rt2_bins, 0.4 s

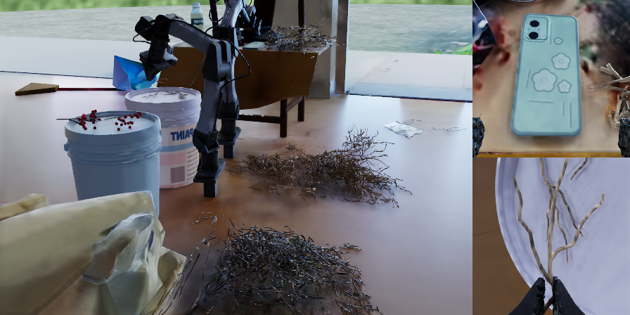R -246 -88 408, -36 36 -86, 76 -42 -50, 9. L 52 552 501, 20 71 -67, 97 -22 5, 93. Camera 388 -2210 820, -14 94 -32, 99 14 -1

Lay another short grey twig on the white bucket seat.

0 124 107 116 115 104 134 245 128 128 128 128 128 128 0
